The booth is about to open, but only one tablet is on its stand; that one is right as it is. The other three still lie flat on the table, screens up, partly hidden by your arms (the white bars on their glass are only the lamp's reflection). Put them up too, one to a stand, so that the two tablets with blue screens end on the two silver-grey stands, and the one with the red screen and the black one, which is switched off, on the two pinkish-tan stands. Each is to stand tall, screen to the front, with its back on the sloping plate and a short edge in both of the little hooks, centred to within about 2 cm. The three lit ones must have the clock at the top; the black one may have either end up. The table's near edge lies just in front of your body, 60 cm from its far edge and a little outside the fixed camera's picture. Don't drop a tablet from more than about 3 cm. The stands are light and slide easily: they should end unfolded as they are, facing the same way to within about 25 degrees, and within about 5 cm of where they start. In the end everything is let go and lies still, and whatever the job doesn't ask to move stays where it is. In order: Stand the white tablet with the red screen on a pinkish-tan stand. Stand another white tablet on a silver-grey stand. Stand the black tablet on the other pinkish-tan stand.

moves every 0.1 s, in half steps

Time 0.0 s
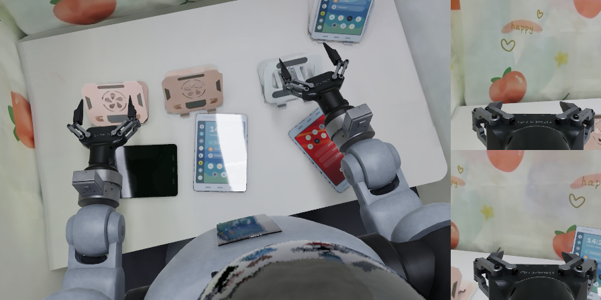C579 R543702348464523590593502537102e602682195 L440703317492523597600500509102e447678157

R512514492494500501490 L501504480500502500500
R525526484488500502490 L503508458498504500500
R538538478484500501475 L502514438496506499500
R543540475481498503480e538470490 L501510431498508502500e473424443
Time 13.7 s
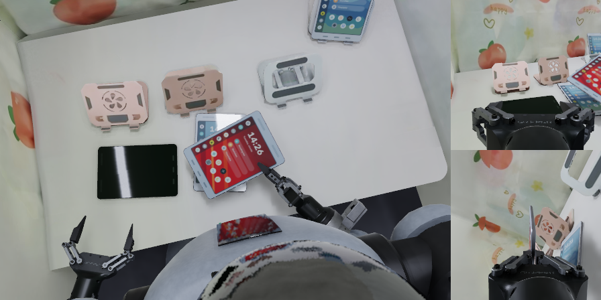C579 R520722288426489567514594530007e624666196 L442714251515531594599501484102e450620130

R461478528509486497494
R448482532509480493494
R441472547513478492494
R462478530509488495494
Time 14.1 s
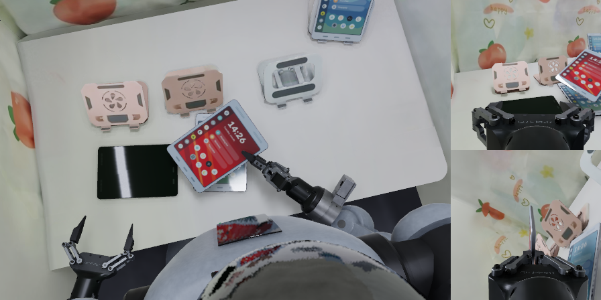C579 R511719294418489557514592537007e625671205 L442714251515531594599501484102e450620130

R461480528509486495494
R446484531510480491494
R439472549513478492494
R462478532509488495494
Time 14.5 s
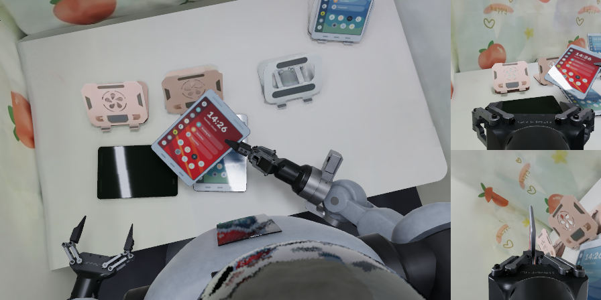C579 R501717300411491546514589543007e625676214 L442714251515531594599501484102e450620130

R462480530509488495494
R448484532509480493494
R439474547513478492494
R464482532511488496494
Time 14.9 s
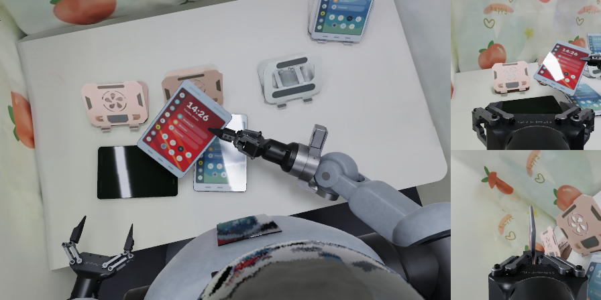C579 R492714306406494534512586550007e623682225 L442714251515531594599501484102e450620130

R464484531509488495494
R450488532510482491494
R439476549513480492494
R462482532509488495494
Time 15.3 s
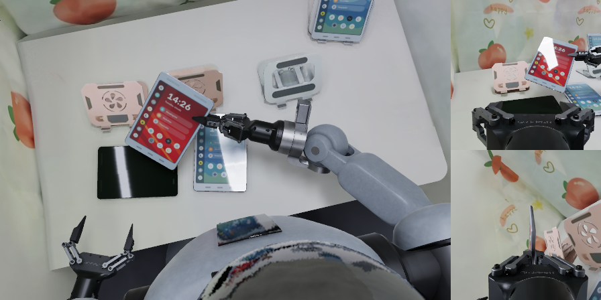C579 R483712311403497522511582557007e618687237 L442714251515531594599501484102e450620130

R462486532507488495494
R450490534508480491494e462526569
R439476551513478492494
R462480534509490495494
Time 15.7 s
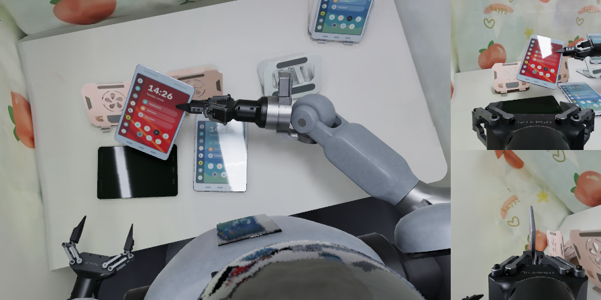C579 R474710317401503510508578562007e612691250 L442714251515531594599501484102e450620130

R460486530509488495494
R448490532510482491494e468498594
R437476550512480492494e460492619
R439480549512478490494
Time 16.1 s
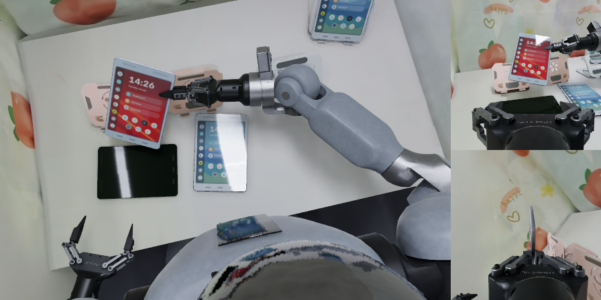C579 R464709323400509497505574567007e605691267 L442714251515531594599501484102e450620130

R438484544512478490494
R437484548512480490494
R442484545510480491494e449458611
R451486540509484493494e458452603
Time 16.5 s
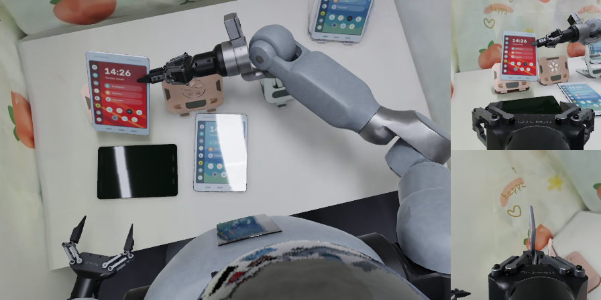C579 R452707331403517483499569573007e594686287 L442714251515531594599501484102e450620130

R462492534509488493494
R467494525505490495494
R477492516503492496494e480468547
R483492517505494497494e488464547
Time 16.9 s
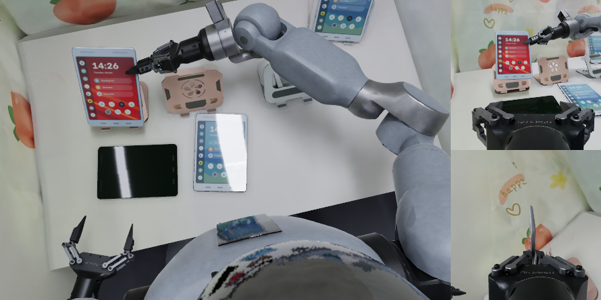C579 R447706334405521477497567575007e589680298 L442714251515531594599501484102e450620130

R485496518505496497494
R485494516502496498494
R484490511502496498494e486470532
R486492514504496499494e490464537
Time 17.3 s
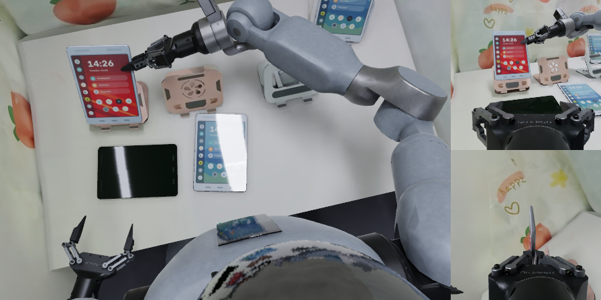C579 R444706336406523474495565576007e586675304 L442714251515531594599501484102e450620130

R487492516504496499494
R487494514502496498494
R490492509
R497494506e498488510
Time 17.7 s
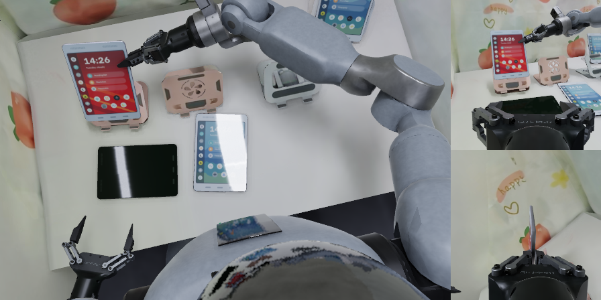C579 R442706337407525472494564576007e584672307 L442714251515531594599501484102e450620130

R499496504e503490507
R499494506
R499492508
R499492506
R499492506
R497492506
R497492506
R497492506
R497492506
R497492506
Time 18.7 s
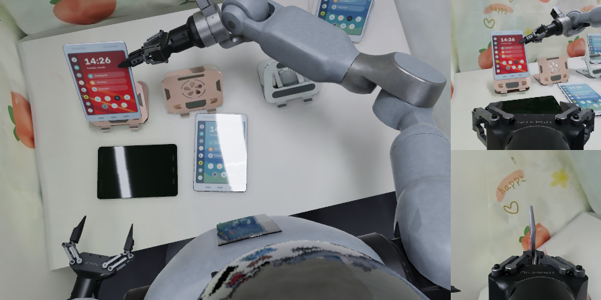C579 R442706338407525472495564576007e584671308 L442714251515531594599501484102e450620130

R497494504
R498496502
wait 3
R503514507
R504530513
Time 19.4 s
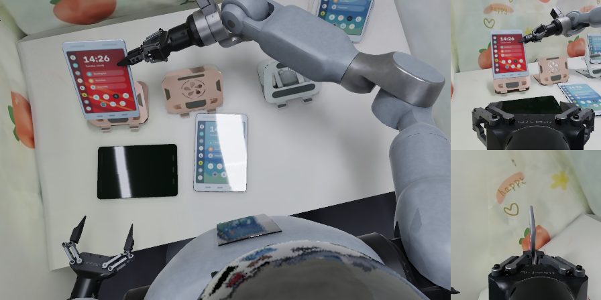C579 R442707339407524473494564577007e583671308 L442714251515531594599501484102e450620130

R504542511
R501542504
R500528498
R501524492e505492507
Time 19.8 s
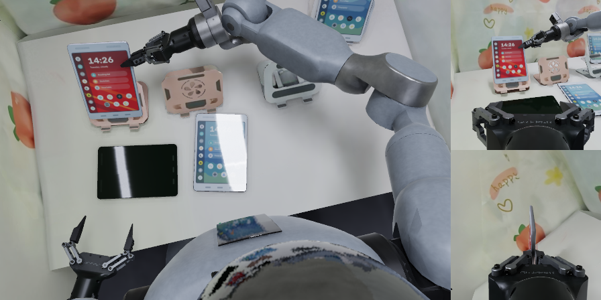C579 R442712340407524473494564577007e581671308 L442714251515531594599501484102e450620130

R502522490e507490507
R505520495
R507516495
R503514492
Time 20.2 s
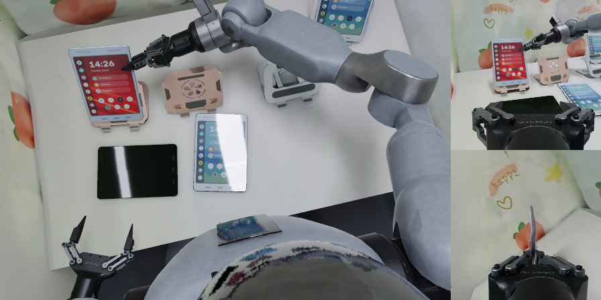C579 R442714339407524473494564577007e581670309 L442714251515531594599501484102e450620130

R504516487
R503518484
R503518484e510496502
R504514490e508494503
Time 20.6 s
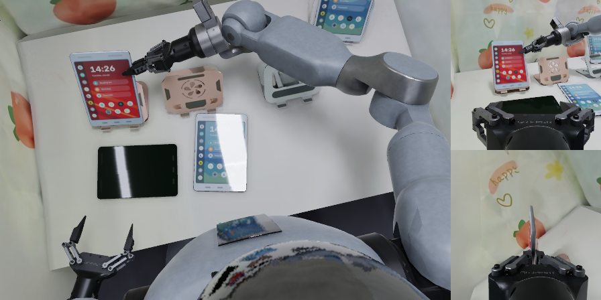C579 R442717337407524473494564576007e582671308 L442714251515531594599501484102e450620130

R505508495
R502502498
R502502498
R502504498
R502504498
R502504498
R502504498
R502504498
R502504498
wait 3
R502500500500502500530
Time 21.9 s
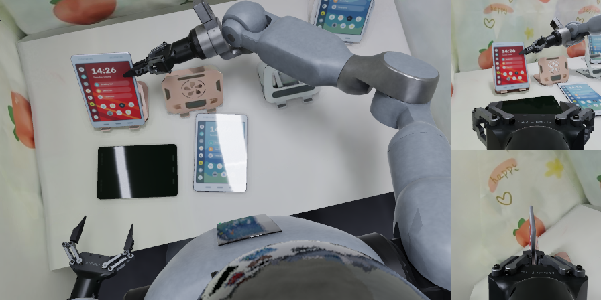C579 R443717336407525473494564577009e582670309 L442714251515531594599501484102e450620130

R500500500500502500530
R500500500500502500524
R500502500500500500507
hold
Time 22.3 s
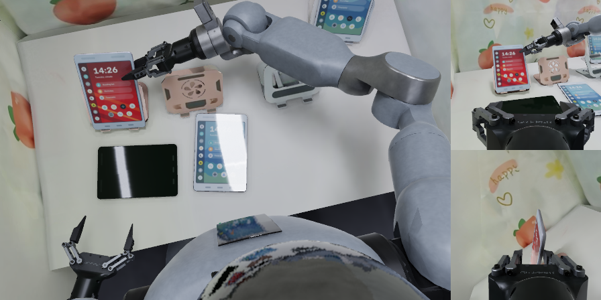C579 R443717336407524473494564577036e583670308 L442714251515531594599501484102e450620130

R500504500
hold
R500504500
R499508504
R499512508
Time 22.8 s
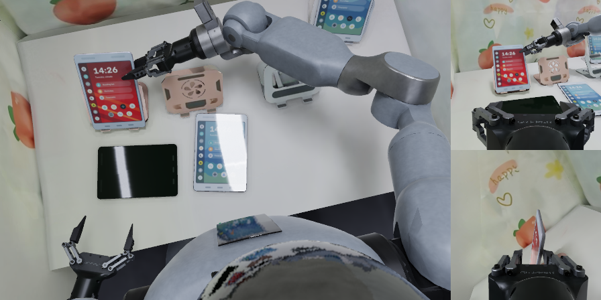C579 R443717337407524473494564577036e582670309 L442714251515531594599501484102e450620130

R500514510
R500516512
R509510510
R517504507
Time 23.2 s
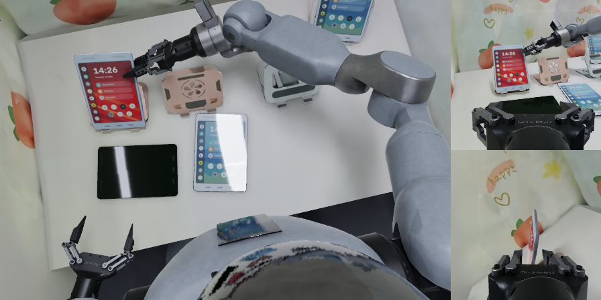C579 R443719339407524473494564577036e582670309 L442714251515531594599501484102e450620130

R531498509
R536494512
R542490515
R542488513
